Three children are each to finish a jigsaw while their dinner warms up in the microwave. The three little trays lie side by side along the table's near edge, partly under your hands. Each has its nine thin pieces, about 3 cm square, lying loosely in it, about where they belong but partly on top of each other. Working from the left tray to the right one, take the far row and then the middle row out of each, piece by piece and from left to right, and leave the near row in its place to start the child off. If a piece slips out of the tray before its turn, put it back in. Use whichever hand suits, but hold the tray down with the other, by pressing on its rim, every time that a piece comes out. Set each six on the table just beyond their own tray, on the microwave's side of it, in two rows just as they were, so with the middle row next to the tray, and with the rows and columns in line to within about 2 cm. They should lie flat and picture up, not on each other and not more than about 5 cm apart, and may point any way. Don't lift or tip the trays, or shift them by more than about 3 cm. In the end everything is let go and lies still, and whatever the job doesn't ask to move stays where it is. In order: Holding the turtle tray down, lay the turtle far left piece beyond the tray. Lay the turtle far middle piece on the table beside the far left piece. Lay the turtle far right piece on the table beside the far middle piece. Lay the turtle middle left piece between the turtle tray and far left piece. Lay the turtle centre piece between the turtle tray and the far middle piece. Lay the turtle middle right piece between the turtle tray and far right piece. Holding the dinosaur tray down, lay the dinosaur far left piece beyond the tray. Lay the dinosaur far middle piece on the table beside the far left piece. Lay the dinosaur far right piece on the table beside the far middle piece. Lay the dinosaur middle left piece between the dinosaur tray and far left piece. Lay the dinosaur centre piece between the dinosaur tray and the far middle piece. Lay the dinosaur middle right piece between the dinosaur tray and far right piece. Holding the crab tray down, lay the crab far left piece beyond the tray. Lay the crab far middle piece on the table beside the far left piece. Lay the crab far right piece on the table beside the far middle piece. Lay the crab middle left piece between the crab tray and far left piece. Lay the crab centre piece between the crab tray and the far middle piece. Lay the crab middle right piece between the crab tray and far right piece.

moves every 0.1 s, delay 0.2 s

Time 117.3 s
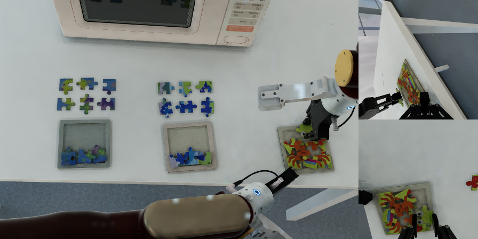C569 R588718330501600497501503600027e614611263 L582722306569559543454581463000e455663262

R499497502
R499497502
R500497503
R500498502
R500499502
R500499501
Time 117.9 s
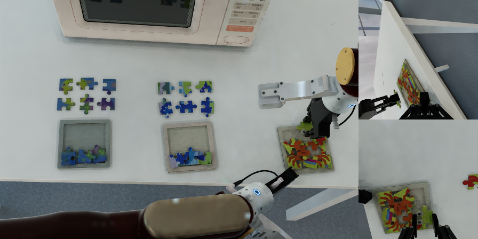C569 R588717331501600497501503600027e614610263 L582722306569559543454581463000e455663262

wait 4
R498500513502498499500 L499502500
R496501525503496499500 L498502500
R493504542505494499500 L498502500
R494506553505494499500 L498502500
R494509546505495499500 L498502500
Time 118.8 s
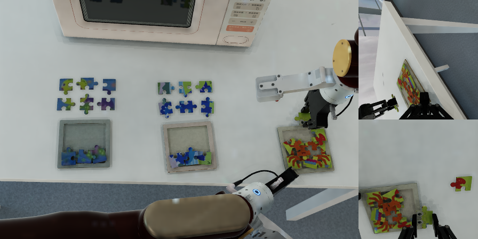C569 R587717338502600501497499600027e610612266 L582722306569559543454581463000e454663262

R497512534504497499500 L498502500
R499513516 L499502500
R500511504 L499502500
R501507500500500500514
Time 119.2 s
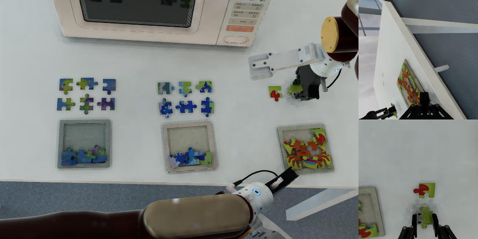C569 R586720355502600508490493599027e598617274 L582722306569559543454581463000e454663262

R500504500500500500510 L499501500
R500502500500500500505
hold
hold
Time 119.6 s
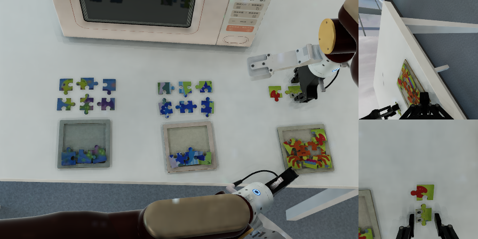C569 R586722356502600508490492599037e596619275 L582722306569559543454581463000e454663262

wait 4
R500495500
R500489500
R502486494498486499500
R505487489497473499500
R511492479496463499500
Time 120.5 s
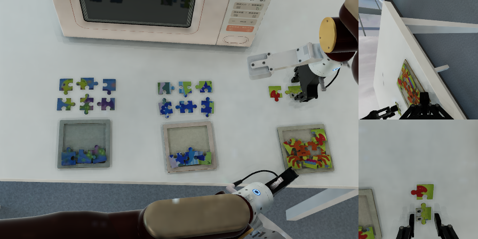C569 R585720355502600507485493599036e597618274 L582722306569559543454581463000e454663262

R515495471495456498500
R517498465494452498500
R517498462494450499500
R517499464494452499500
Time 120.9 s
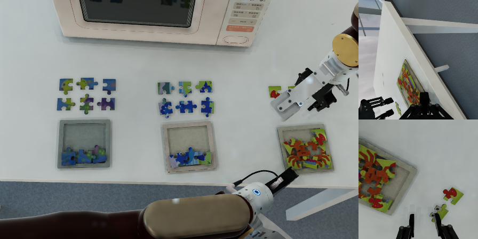C569 R589717345501600502432499573036e603613271 L582722306569559543454581463000e454663262

R515499466494454499500
R509502475495461499500
R505506483496468500500
R499505491497483501500
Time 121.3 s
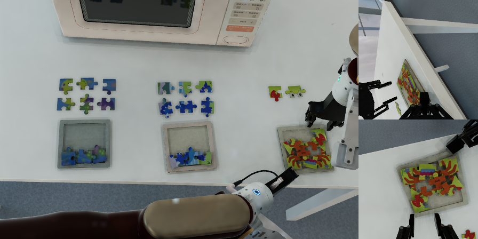C569 R596717331505600495401505511036e609609267 L582722306569559543454581463000e454663262

R497503495498496501500
hold
hold
hold
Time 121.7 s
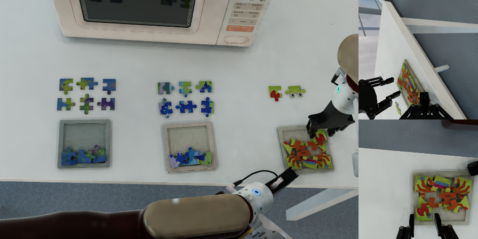C569 R597719327505600492401504489036e610611266 L582722306569559543454581463000e454663262

hold
R501504499
R501508498 L499502500
R501508499 L499502500
R501507500e493494506 L498502500
R500504501e492491506 L498502500
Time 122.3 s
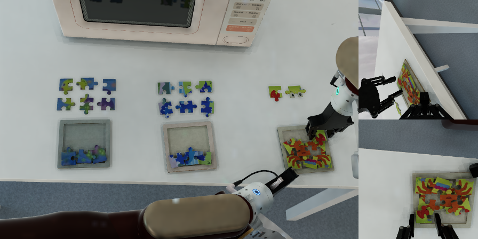C569 R597721327505600492401505488036e610611266 L582722306569559543454581463000e454663262

R502501500 L499502500
R502501500500500499486 L499502500
R502501500500500500486 L498502500
R500501499500500500491 L499502500
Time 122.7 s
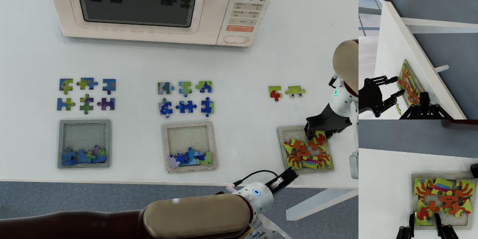C569 R597722327505600492401504489034e608609268 L582722306569559543454581463000e454663262

R500500499 L499502500
R500497499500500500495e498493502 L499502500
R501494499500500500495e498492501 L499502500
R501486505502500500506
